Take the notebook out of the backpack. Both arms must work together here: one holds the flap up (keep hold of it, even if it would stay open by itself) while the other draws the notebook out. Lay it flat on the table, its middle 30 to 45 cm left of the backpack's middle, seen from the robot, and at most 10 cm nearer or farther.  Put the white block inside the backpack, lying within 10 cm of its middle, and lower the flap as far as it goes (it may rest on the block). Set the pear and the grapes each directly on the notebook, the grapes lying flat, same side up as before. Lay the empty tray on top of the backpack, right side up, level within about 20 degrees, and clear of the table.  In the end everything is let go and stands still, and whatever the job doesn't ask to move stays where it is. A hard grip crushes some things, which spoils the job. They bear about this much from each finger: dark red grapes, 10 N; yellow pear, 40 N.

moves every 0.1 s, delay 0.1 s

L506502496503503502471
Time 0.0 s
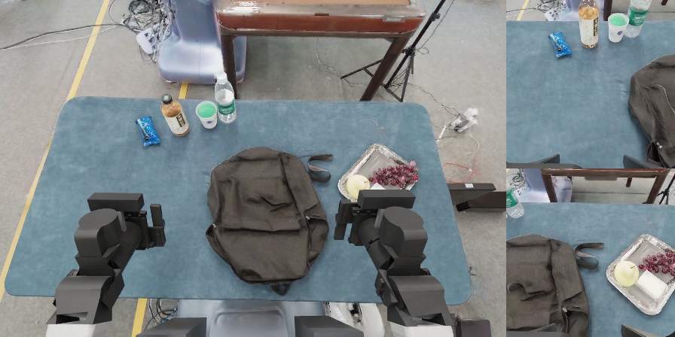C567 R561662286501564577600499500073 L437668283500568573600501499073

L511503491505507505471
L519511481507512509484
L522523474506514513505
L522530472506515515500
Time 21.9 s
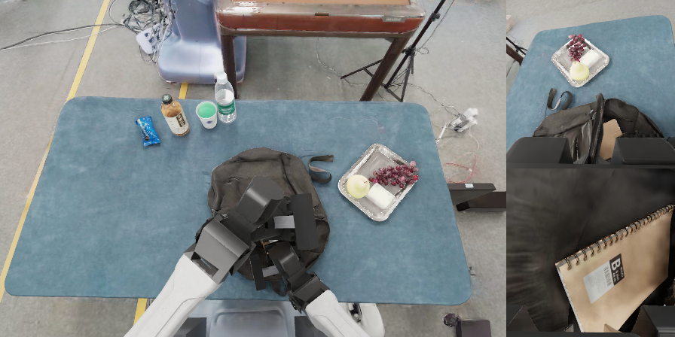C567 R531714279485579560482438577035 L522657285572565526511526404008

R506514490495500497500
R506514490495500497500
R506514490496500497500
R506514490496500497500
R506514490495500497500
R506514490495500497500
R506514490495500497500
R506514490495500497500
R506514490495500497500
R506514490496500498500
R506514490496500497500
R506514490495500497500
R506514490495500497500
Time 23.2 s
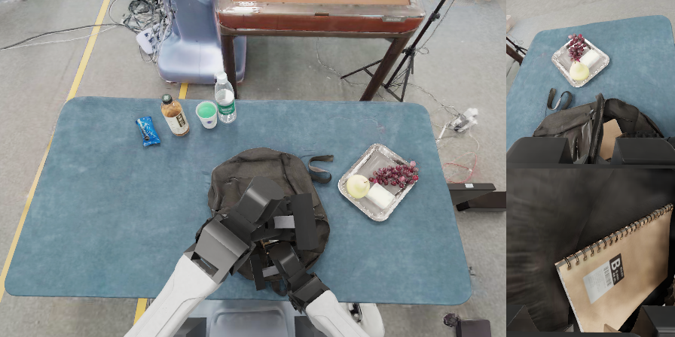C567 R532714279485578560482438576035 L522657285572565526511526404008

R506514490495500497500
R506514490495500498500
R505513492496500498500
R504513494497500498500
R502512496498500498500
R501511499
R502510498
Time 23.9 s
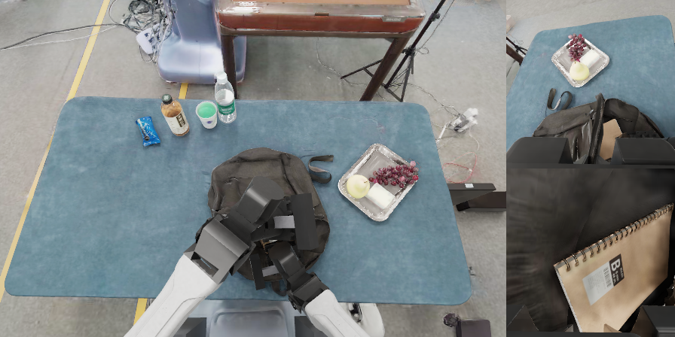C567 R531715280485578561482437576035 L522657285572565526511526404008

R501509500499500499500
R499509502501500499500
R499508502
R500507502502500499500
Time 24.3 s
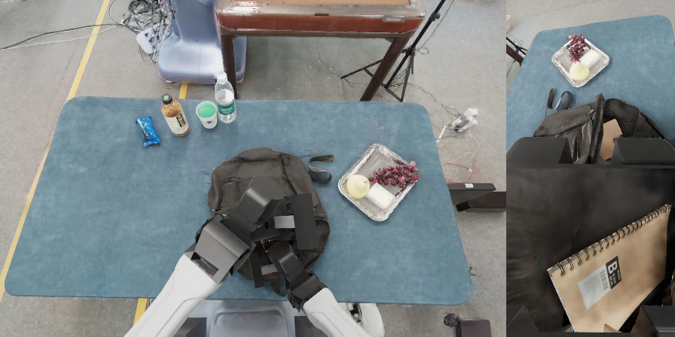C567 R531715281485577562483436575034 L522657285572565526511527404008

R499506503503500499500
R500506501
R501506498
R501506497
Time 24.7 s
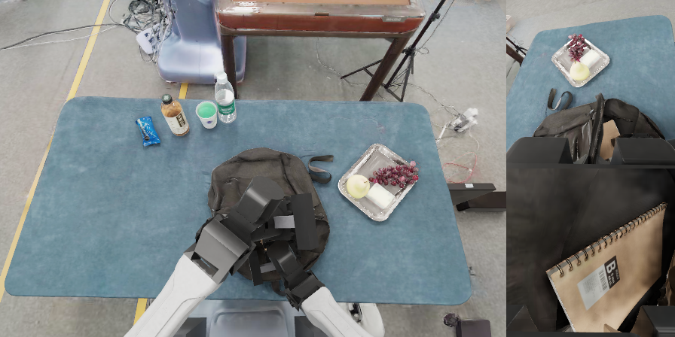C567 R530715283485574565484433573034 L522657285572565526511527404008

R501506497
R501506497
R502506497
R502506497
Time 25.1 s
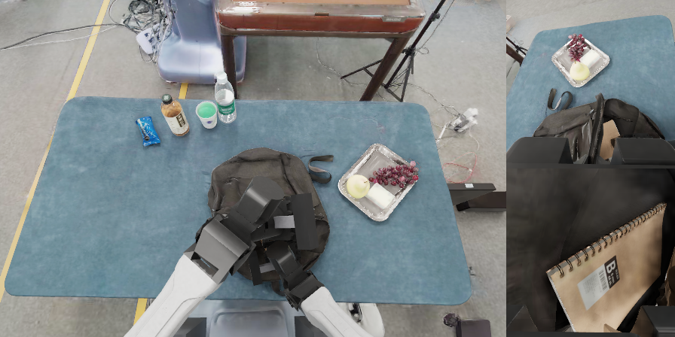C567 R530715283485574566484433572034 L522657285572565526511527404008

R501506497
R501506497
R502506497
R501506497
R501506497
R501506497
R502506497
R502506497
R501506496499499500494
R501506496499499500494
R501505497498499500488
R501502498499499500488
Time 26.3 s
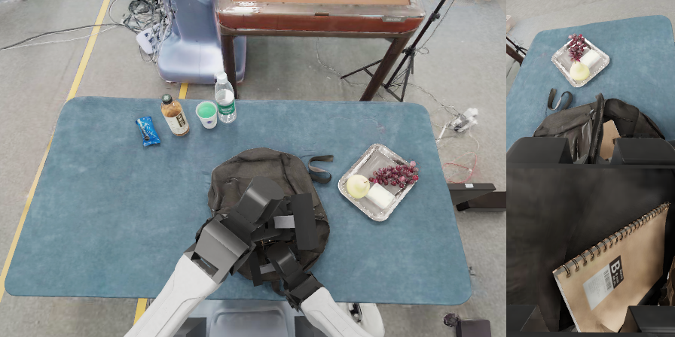C567 R530716283485574566483433572024 L522657285572565526511527404008

R500502498499499500488
R500501499499499500490
R500501499499500501494
R500501499499500501494
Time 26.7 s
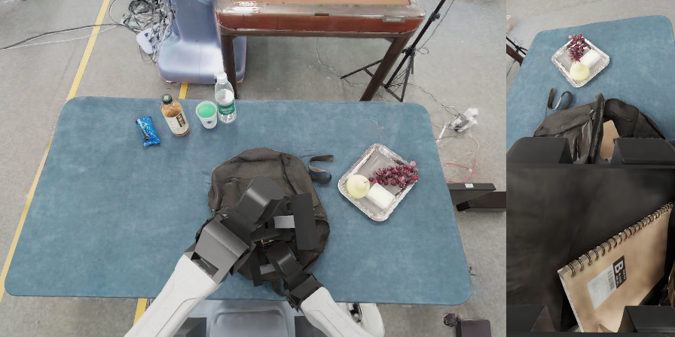C567 R530717283486574565482433572018 L522657285572565526511527404008

R499498499502500501494
R499495499505500502504
R499491499509500503500
R499486498512500503500
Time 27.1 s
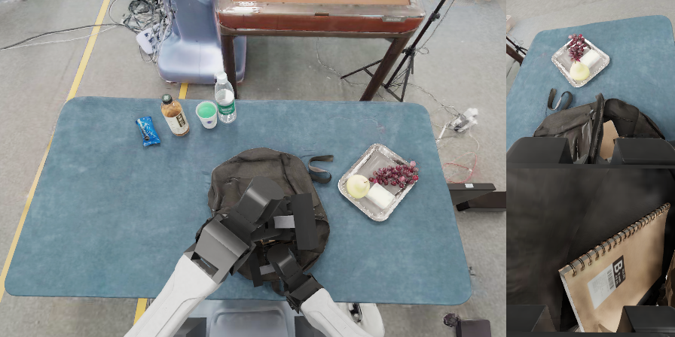C567 R530717283484571569483429569018 L522657285572565526511527404008

R500481496514500504500
R502475495517500504504
R505472493518501504500
R506471491518501503504
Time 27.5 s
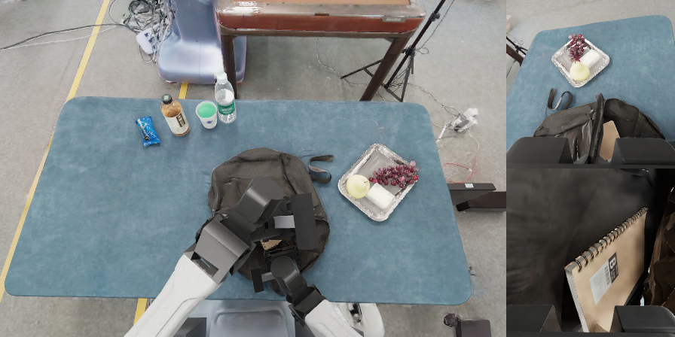C567 R530713281480558579486419557012 L522657285572565526511527404008

R508475488513501502500
R509478487510502501504
R510478484509502502500
R511477480510502502500
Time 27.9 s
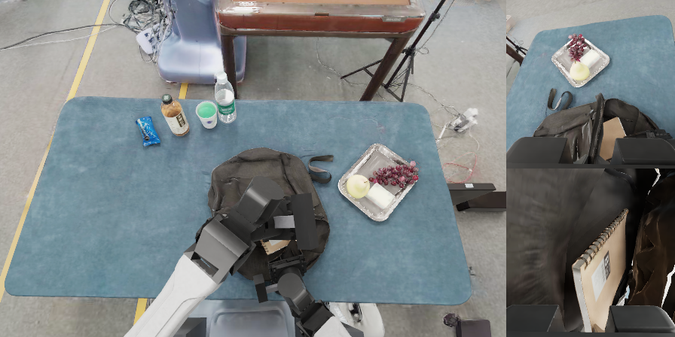C567 R532709275479550584487414549009 L522657285572565526511527404008

R512480476510504503504
R513484473509506502500
R514490470508508502500
R515492469508511503500
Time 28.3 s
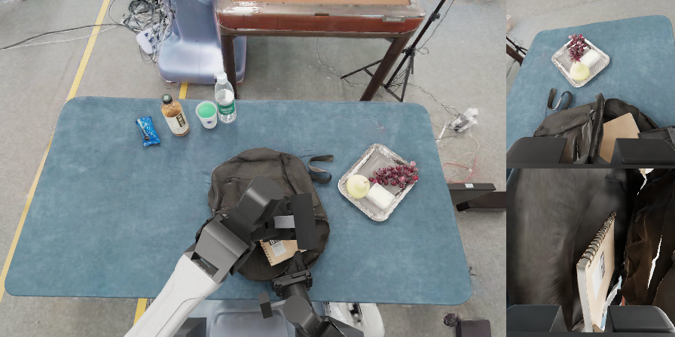C567 R535706266479544587486410542008 L522657285572565526511527404008

R516493471507512504500
R516492476507513505500
R515492481507513506500
R512491489507511506500
